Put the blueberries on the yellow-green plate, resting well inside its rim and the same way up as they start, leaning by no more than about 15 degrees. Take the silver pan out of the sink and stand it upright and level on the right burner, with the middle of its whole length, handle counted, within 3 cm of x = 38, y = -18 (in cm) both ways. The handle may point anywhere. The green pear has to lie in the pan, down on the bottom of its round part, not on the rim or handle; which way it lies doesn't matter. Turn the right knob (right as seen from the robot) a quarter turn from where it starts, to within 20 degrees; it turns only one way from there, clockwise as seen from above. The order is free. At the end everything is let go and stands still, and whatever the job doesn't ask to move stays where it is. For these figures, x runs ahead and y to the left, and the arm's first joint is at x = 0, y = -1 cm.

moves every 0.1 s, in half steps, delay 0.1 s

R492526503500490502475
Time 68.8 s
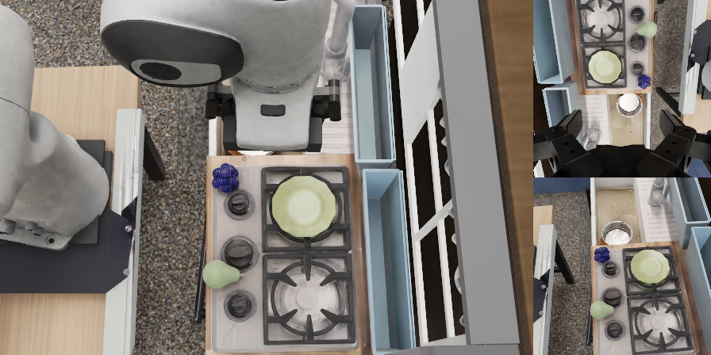C573 R499684323501600502400501502085e380599322

R486552505500482504475
R473602510503464510477
R463644512503452514493
R457672513503442518500
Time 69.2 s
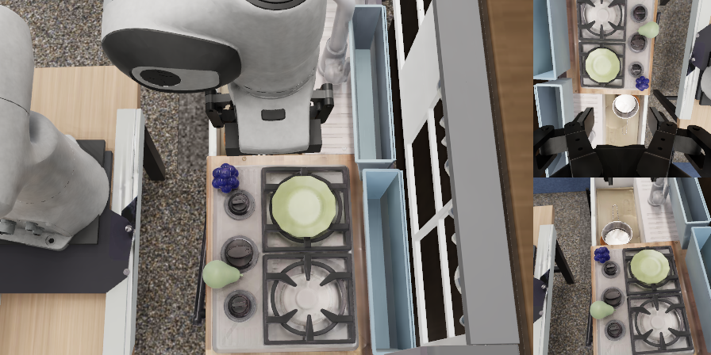C573 R497690323499600502400499492060e381599321

R455686513503438520500
R455688511501436520500
R455688511501436520500
R458674509501440520500
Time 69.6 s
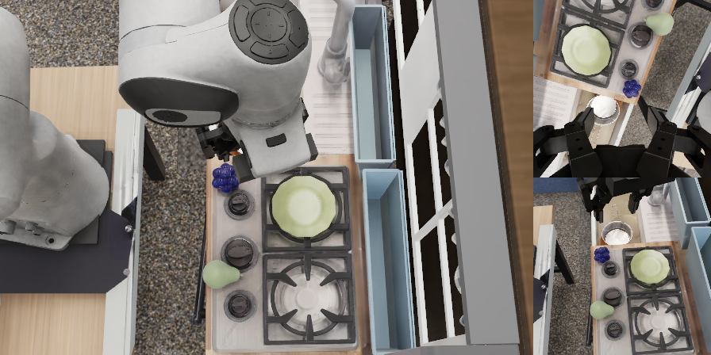C573 R490715326492600503407493463060e392595318

R460662507501444520500
R470630504499454516500
R478604499499464514500
R488566497499476510500
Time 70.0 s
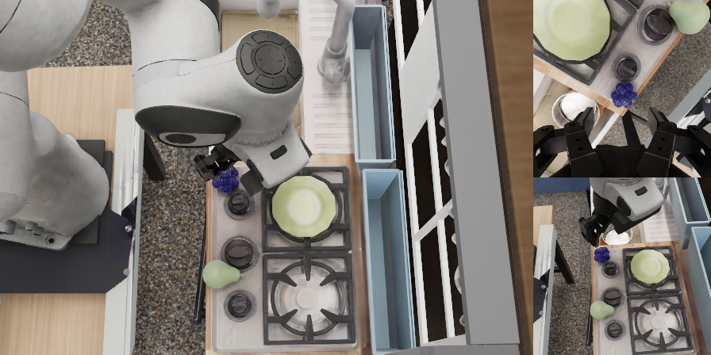C573 R484736328484599501420488441060e412591319

R494536496498486506500
R502514494498492502500
R504504496500494500500
R504502496
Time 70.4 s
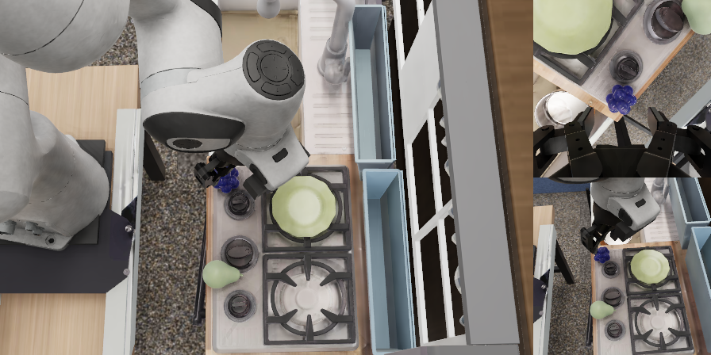C573 R483742328481598499425485436060e421591320

R502504496
R502504496
R500504498
R500504498
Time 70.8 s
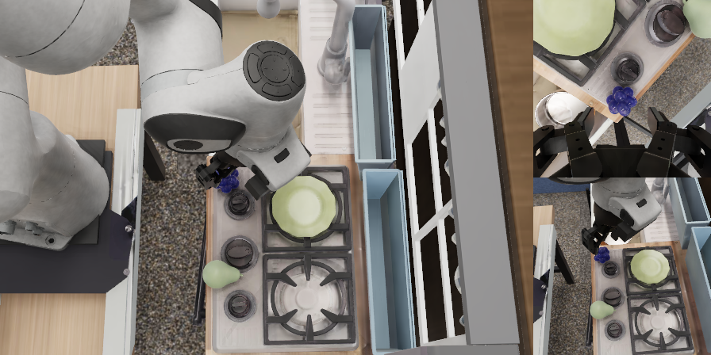C573 R483742328481598499426486435060e421591320

hold
hold
hold
hold
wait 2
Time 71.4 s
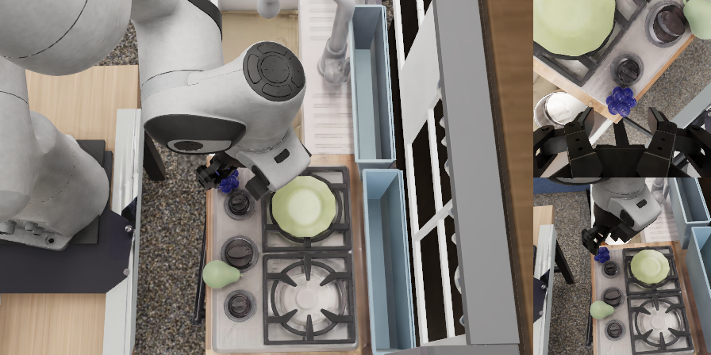C573 R483743327481598499426485434060e422591320

hold
hold
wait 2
R496516500
R492534499
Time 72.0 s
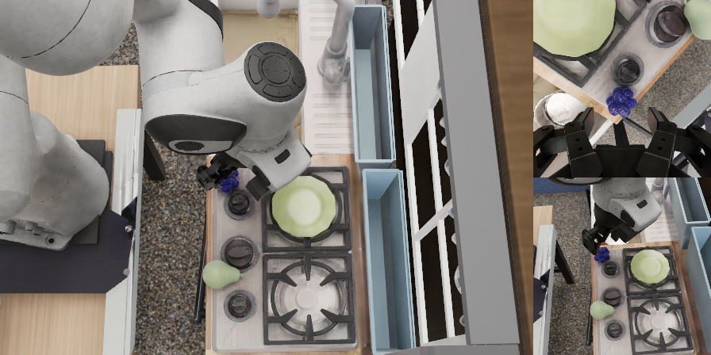C573 R483743327481598499426485434060e423591320

R490546499
R484554499
R482550501
R484544503
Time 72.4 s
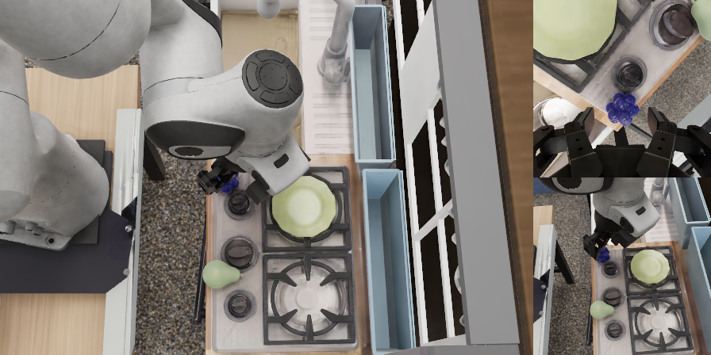C573 R483749327482598498426485434060e430592322

R488528505
R492514504
R494504506
R498498506
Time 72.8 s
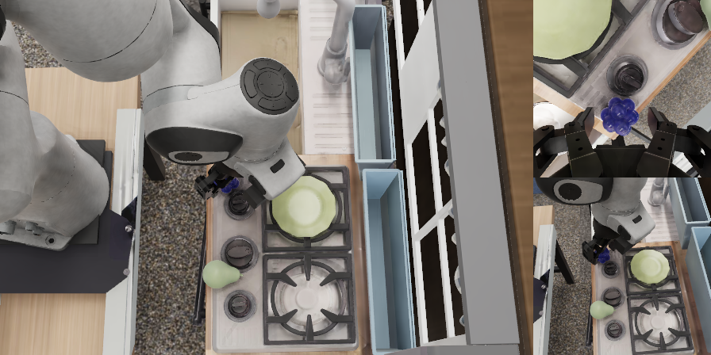C573 R481753327481598497427484433060e436593323

R498496506
R498496506
R498496506
R498496504
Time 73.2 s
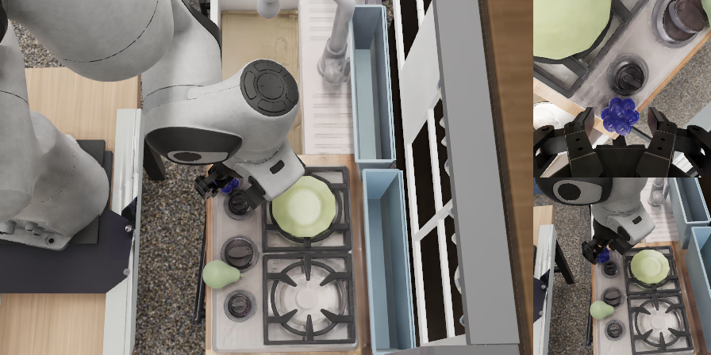C573 R482753327481598498426484434060e436593323

R498496502
R498496502
R498496500
R498496500
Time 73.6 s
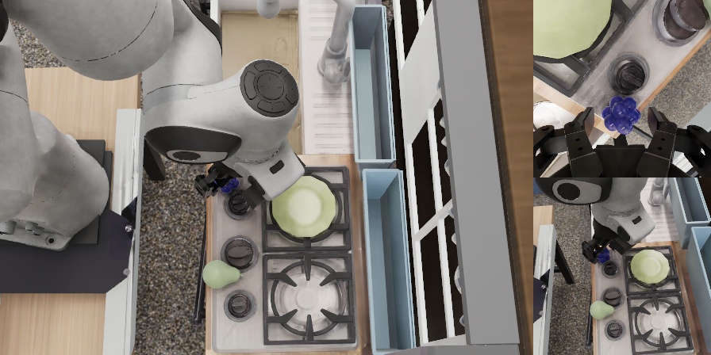C573 R482753327481598499426485434060e436593323

R498496500
R498496500
R498496500
R498496500
R498496500
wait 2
R498500500500500500460
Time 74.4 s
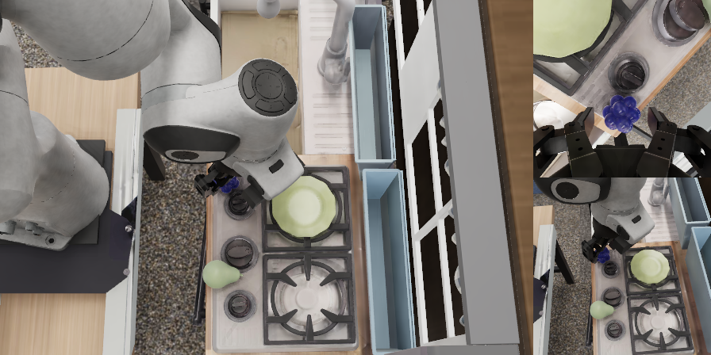C573 R482752327481598499426485434060e435592323

R498500500498500502460
R500502500498500502460
R500502500498500502460
R500502500498500502464
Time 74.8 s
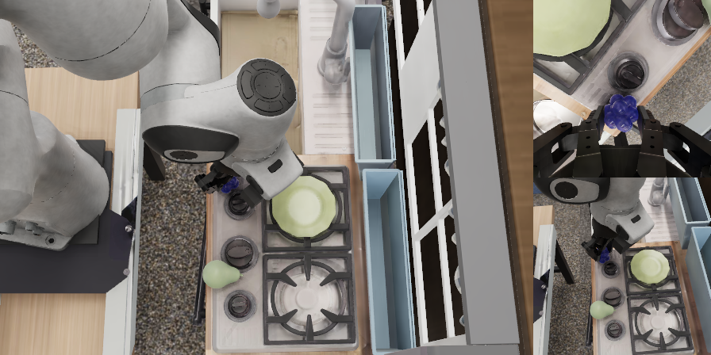C573 R481752327481598499426486434036e435592323

R500502500498500502464
R500502500498500502464
hold
hold
hold
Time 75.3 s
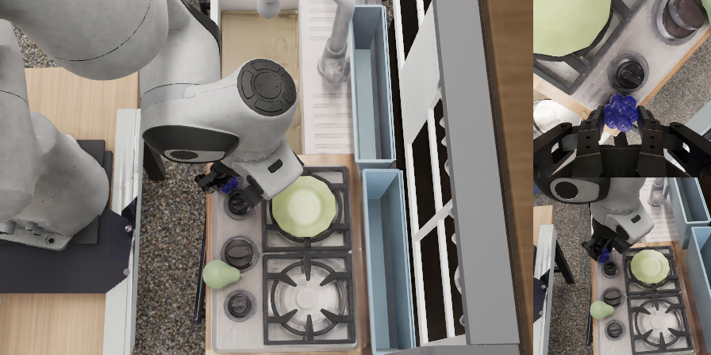C573 R481752327481598499426485434036e435592323

hold
hold
hold
hold
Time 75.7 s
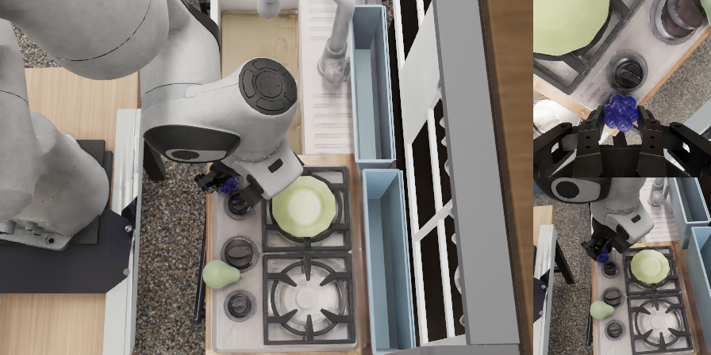C573 R481752327481598499426485434036e435592323

hold
hold
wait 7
R506478498
R510456499
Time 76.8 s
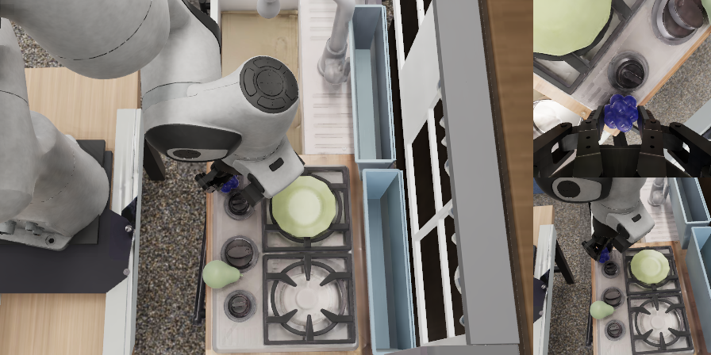C573 R481752328480598498426484434036e434592323

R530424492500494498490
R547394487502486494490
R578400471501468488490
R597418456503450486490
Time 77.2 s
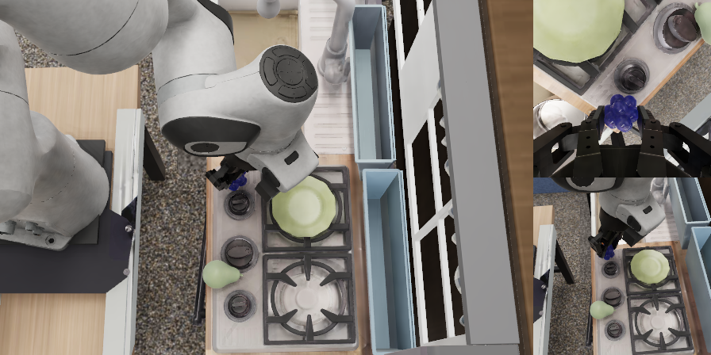C573 R486746327479598496429482431036e431592322

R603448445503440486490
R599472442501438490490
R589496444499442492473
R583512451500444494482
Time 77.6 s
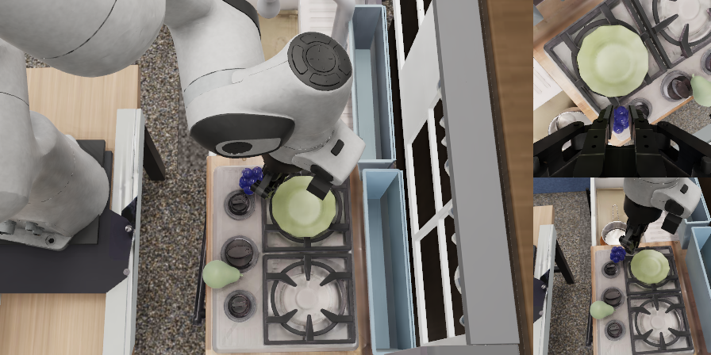C573 R502737321488599492449487415013e428591320

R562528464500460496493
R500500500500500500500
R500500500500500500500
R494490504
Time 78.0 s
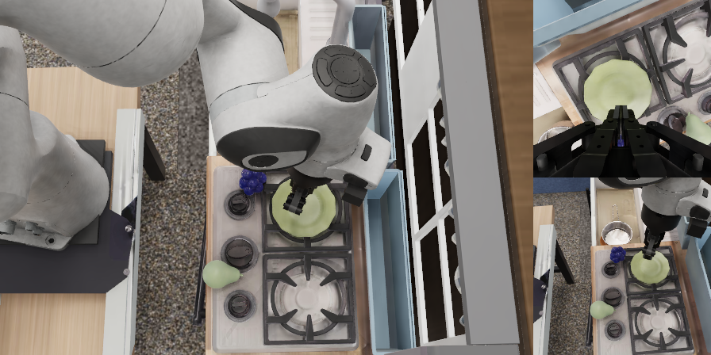C573 R509739317490599489461486409002e435592321

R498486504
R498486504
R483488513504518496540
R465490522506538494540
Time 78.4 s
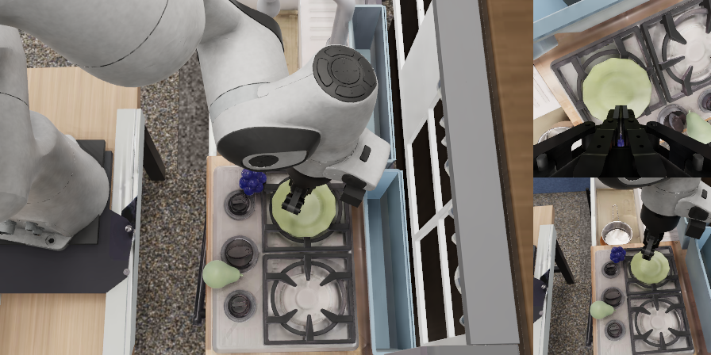C573 R509739317490599489461486409002e435592321

R446492533507558492540
R431494542509570489540
R423492549511576487531
R421490549511580485518
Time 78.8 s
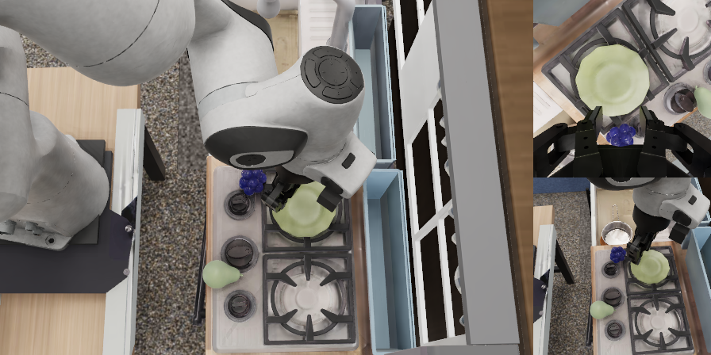C573 R502741320490599492434487426055e432592321

R427488545511574485505
R434488540509566487500
R452486527509544489500
R469486518507526492500
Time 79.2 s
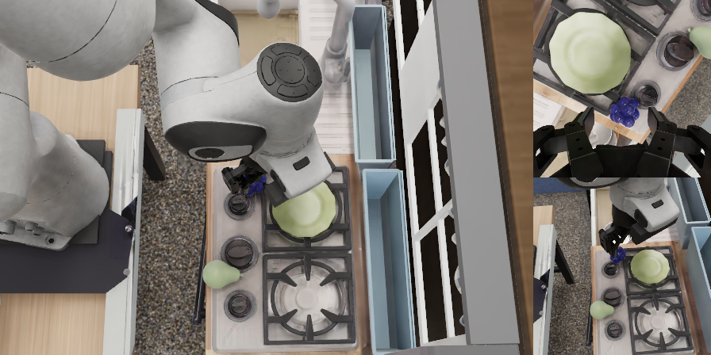C573 R494742325492600497413492451060e426591321

R483486511506514494500
R491486509506508494500
R493488508506506494500
R493490508506506494500
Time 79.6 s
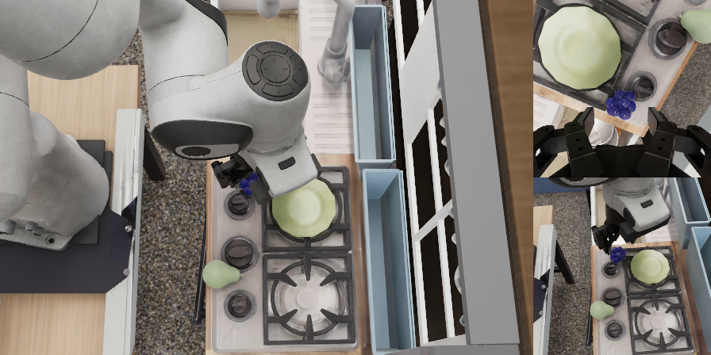C573 R493741326493600498411493454060e423591320

R490490507504504496500
R490492505
R494494502
R498496500
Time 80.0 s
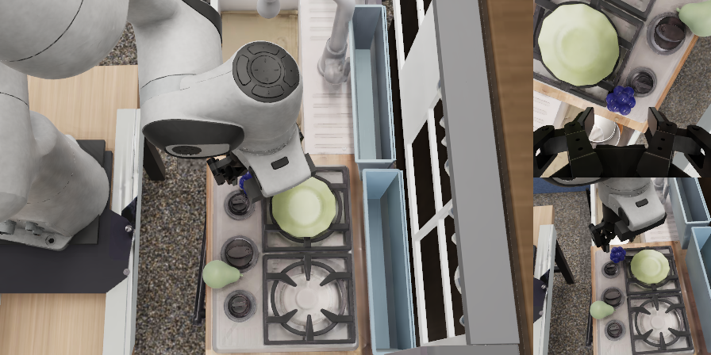C573 R492740327495600500410495457060e421590320

hold
hold
R502504498
R502504498
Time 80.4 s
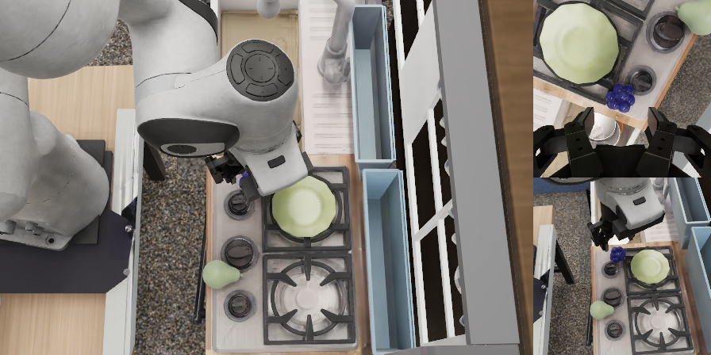C573 R491739327495600501410496456060e419590320

R502504498
R502504498
R502504498
R502504498
R502504498
R502504498
R502504498
R502504498
R504502498
R504502500
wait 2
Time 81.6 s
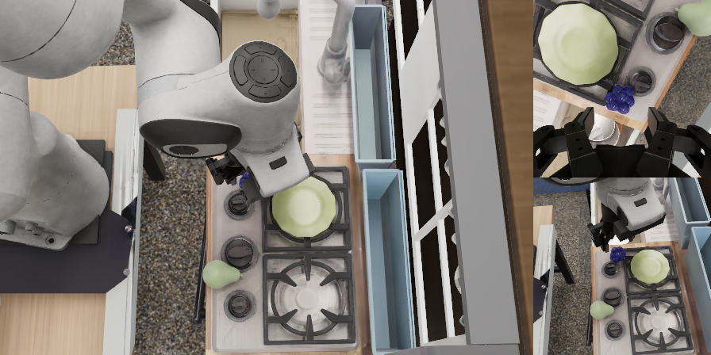C573 R492740326495600500410495456060e420590320

hold
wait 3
R498520500
R500540500
R500558500
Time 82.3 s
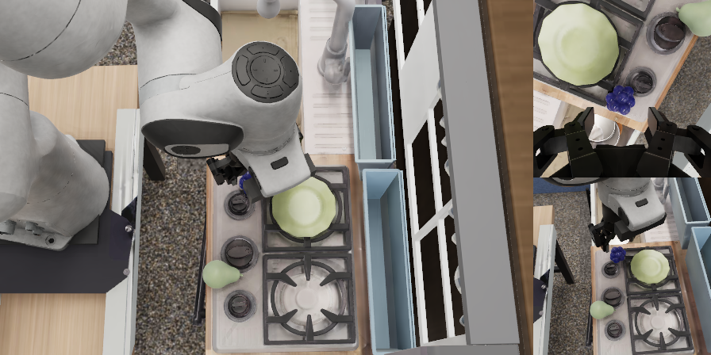C573 R492741326494600500410495456060e422591320

R500570500500502500500
R498568500
R500558502
R504538506
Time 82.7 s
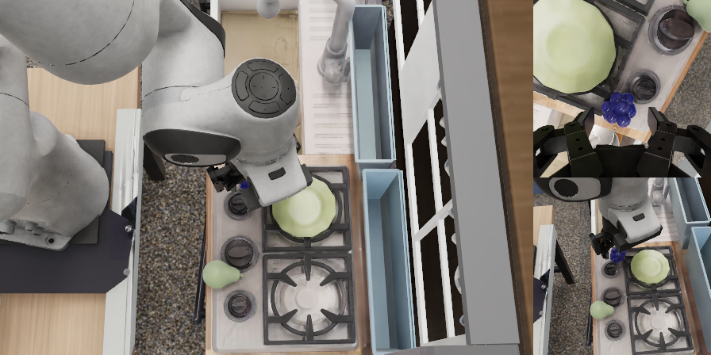C573 R491750325494600501410495458060e433592322

R508520507
R508506507
R508498507
R506496508
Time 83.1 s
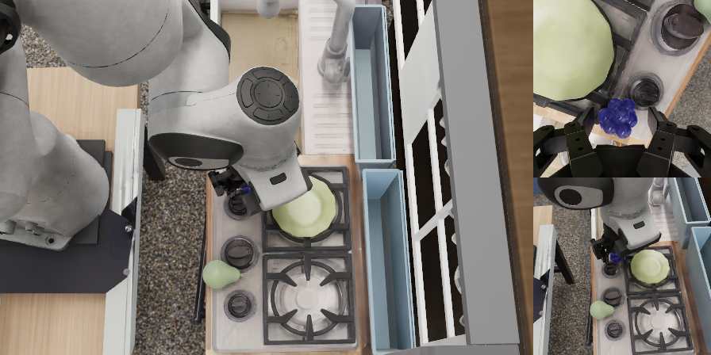C573 R491753325493600500410494458060e439593323

R504498508
R502498504
hold
R498500496
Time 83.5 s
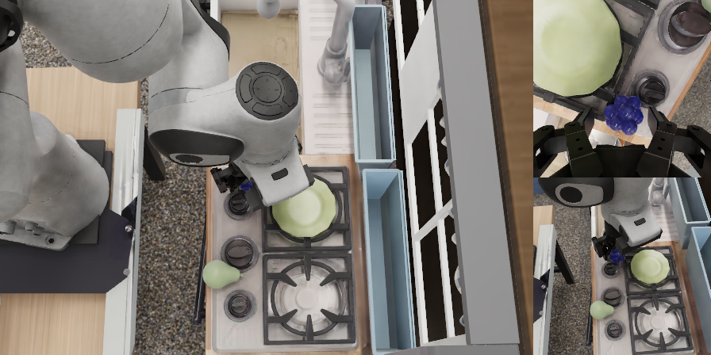C573 R492752327494600500410495457060e439593324

R498500496
R496500496
R496500498
hold
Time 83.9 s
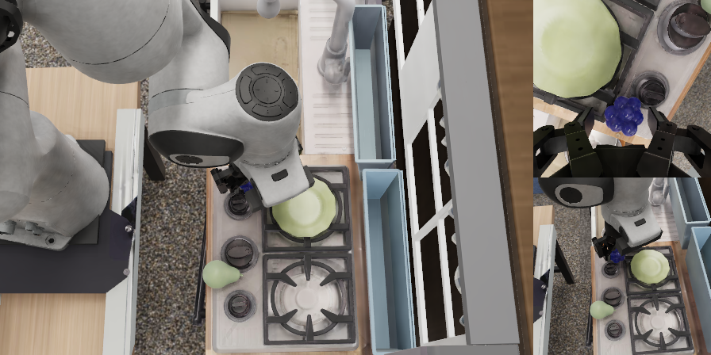C573 R492752326494600500410495457060e439593323

hold
R498500500500500500460
R498498500500500500460
R500498500500500500460
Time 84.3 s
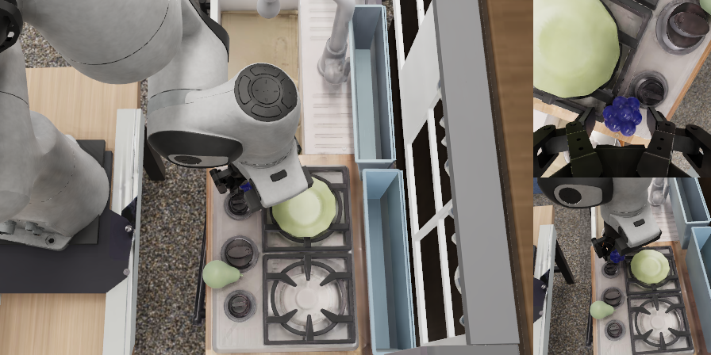C573 R492752326494600500410495457042e439593323

R500498500500500500460
R500498500500500500463
R500498500500500500463
R500498500500500500463
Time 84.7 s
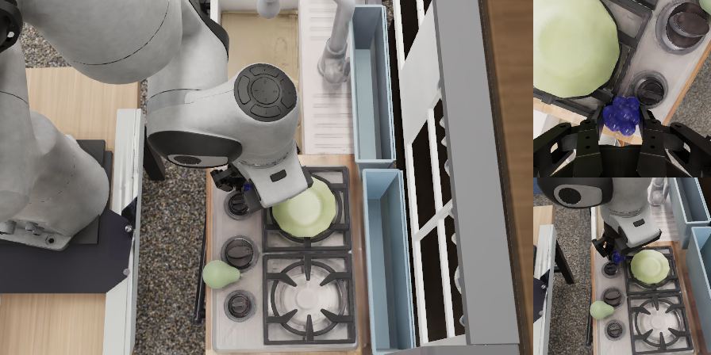C573 R492752326494600500410495457037e438593323

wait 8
R502474500
R502448500
R514418493500492500490
R527394486500486500490
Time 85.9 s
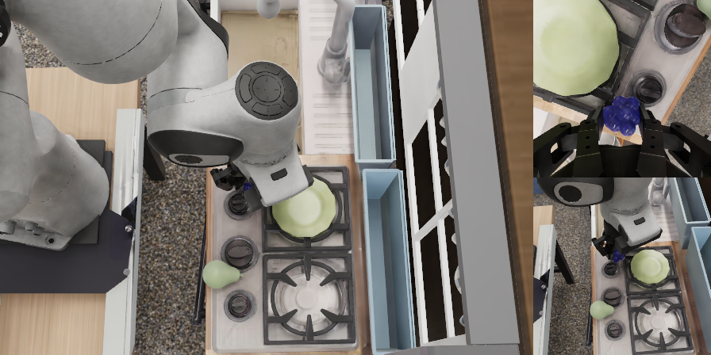C573 R492749327493600500410494456037e433592322

R544406473500464498490
R556428462500444496490
R565462448498428498490
R570490439496422500490
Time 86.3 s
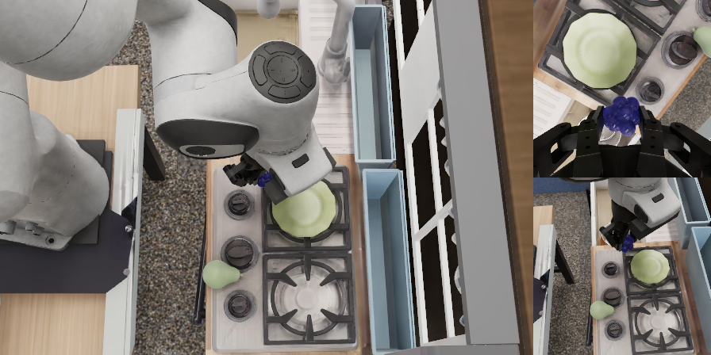C573 R498737325496600500419497441037e422591319

R570512439496418502490
R571526443494418504490
R557544454494438506490
R546556467492460506490
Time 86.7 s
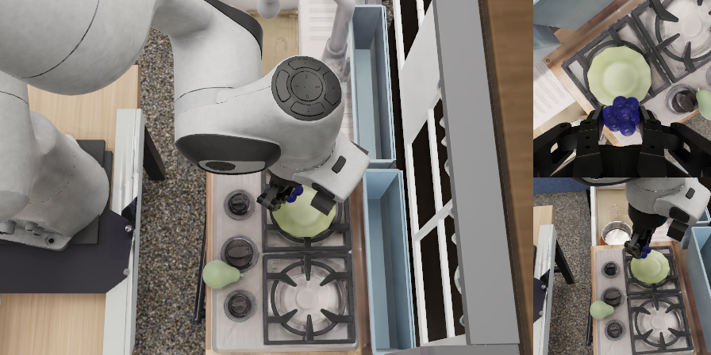C573 R506734318498600500448499415037e424591318

R533560478494478504490
R521560487494488504490
R517556491496492504490
R516550495498494502490
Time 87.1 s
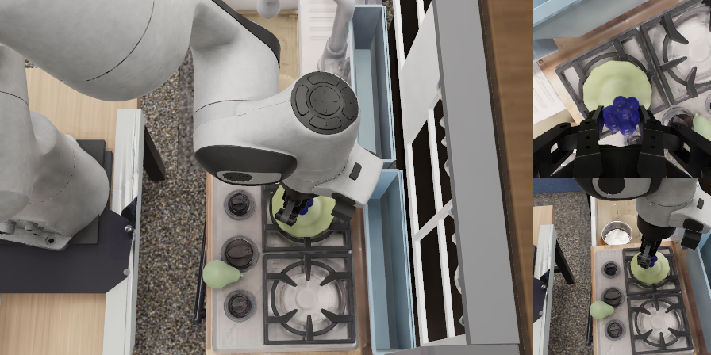C573 R509741315496600497458496409037e434592320

R516538497
R516528497
R514522499
R516518499
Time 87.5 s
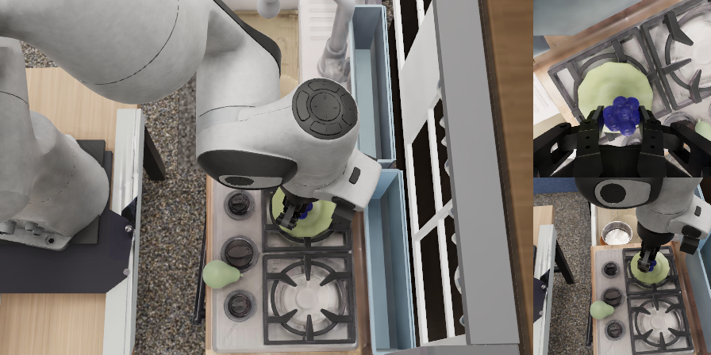C573 R509744314496600497459495409037e438593320

R514516501
R514516501
R512516499
R510514499
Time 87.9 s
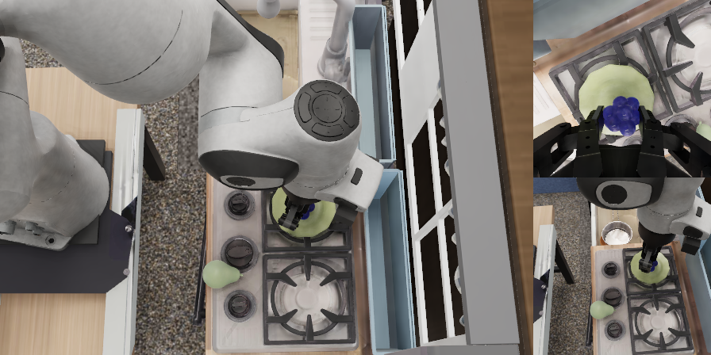C573 R510744314496600497460496409037e439593321

R506510502
R502504502
hold
R498496502
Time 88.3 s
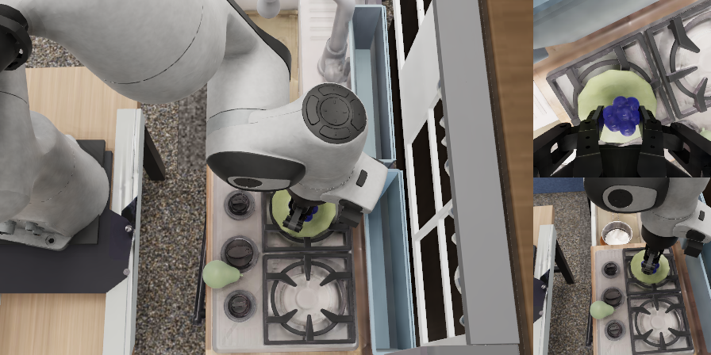C573 R511746314495600496460495408037e443594322

R498494500
R498494500
R498494500
R498494500
R498494500
R496494500
R496494500
R496494500
R496494500
R496496500
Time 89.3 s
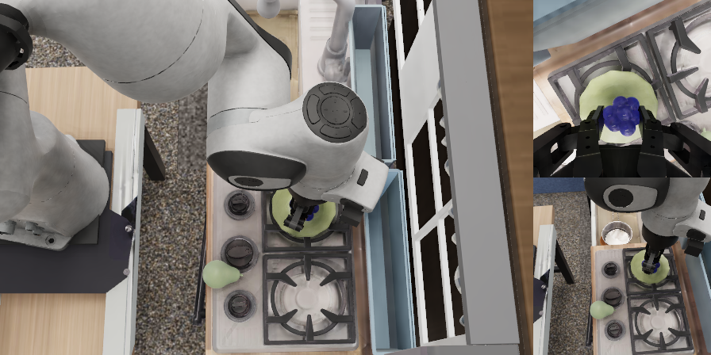C573 R511746314496600496460495408037e442594322

R494498500
R492500499
R494500498
R496500498
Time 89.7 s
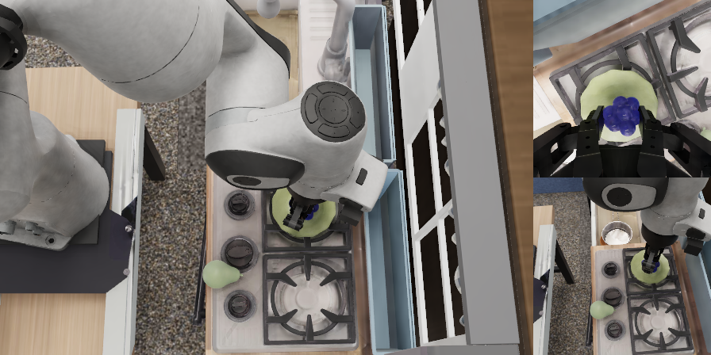C573 R511746315496600497460495408037e442594321

hold
hold
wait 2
R500500500498500500521
R500500500498500500521
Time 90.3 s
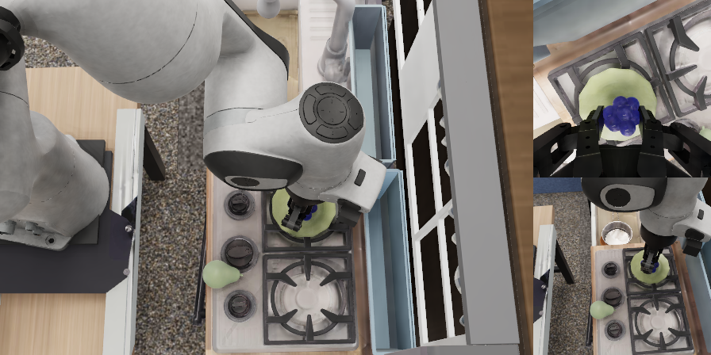C573 R511746314496600497460495408037e441594321

R500500500498500500521
R500500500498500500514
hold
hold
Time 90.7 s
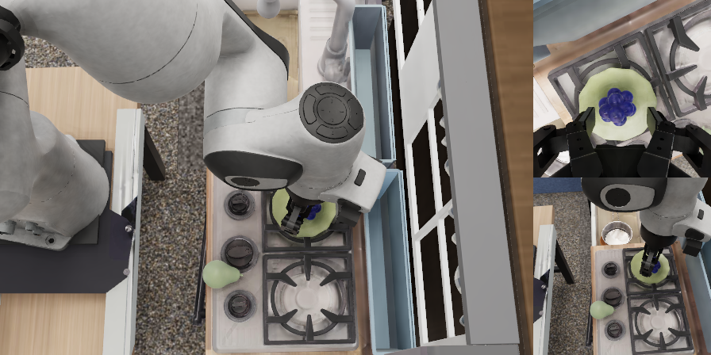C573 R511746314496600497460495408058e441594321

hold
hold
hold
hold
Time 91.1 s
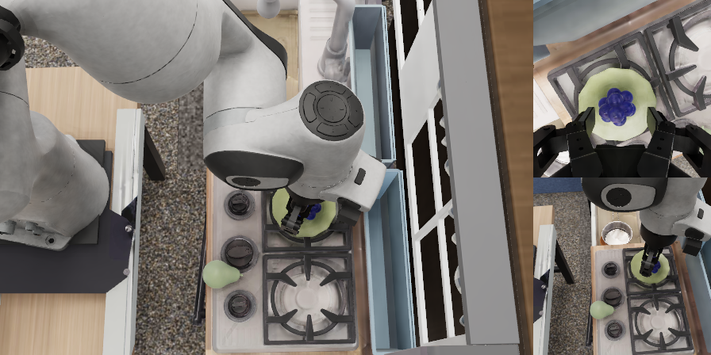C573 R511746314496600496460495409058e441594321

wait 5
R502476502
R502452502
R484434533502506500500
R468422562504512498500
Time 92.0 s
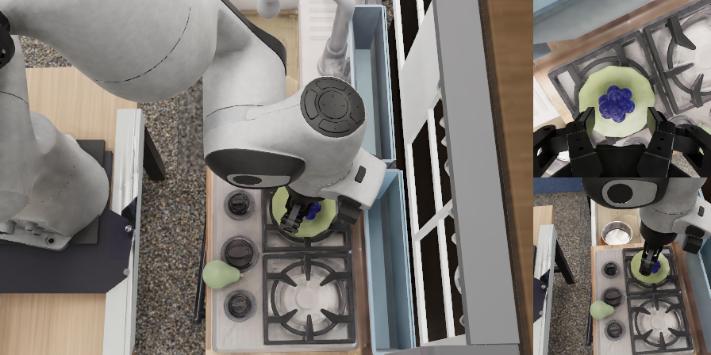C573 R510742315495600496459494409058e437593321

R448450603506516494500
R430480633505518492500
R437512652506522494500
R456530661506524494500
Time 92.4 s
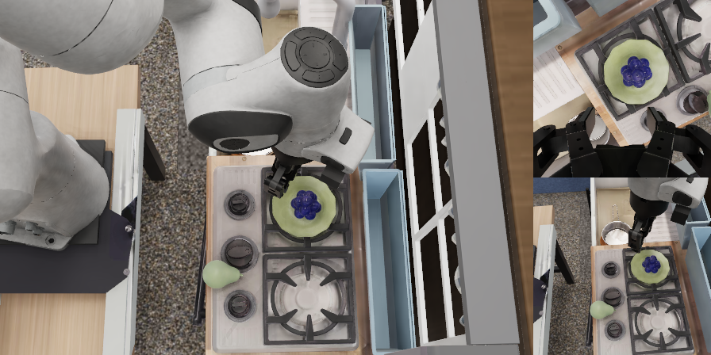C573 R503736331497600497451496413058e426591321

R482554657508524494500
R499576650508524496500
R503604616506518498500
R504628588504512502500
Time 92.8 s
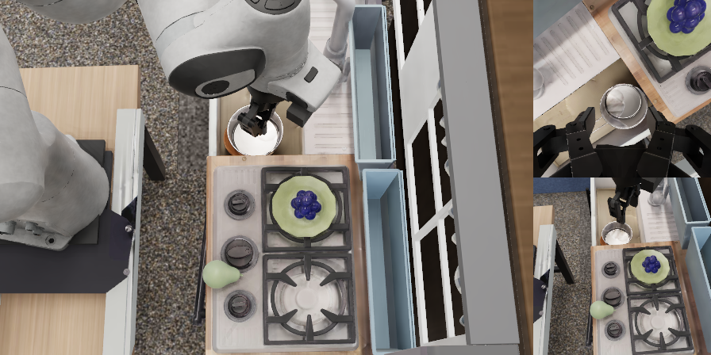C573 R499740353502600499442501418058e429592326

R506624558502506504500
R511610539502504506500
R514578525
R517550517
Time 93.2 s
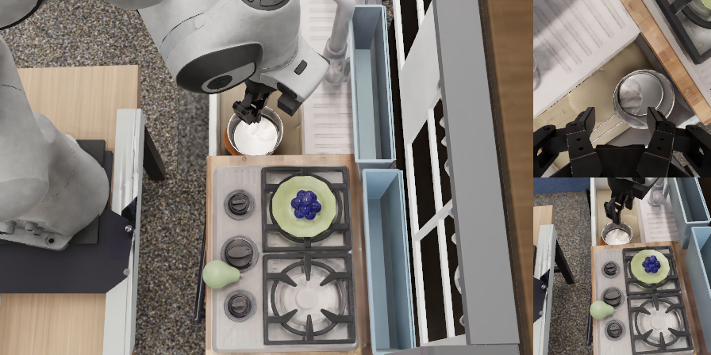C573 R497753359501600500441500419058e443595333

R517528513
R515516511
R513514509
R511514509
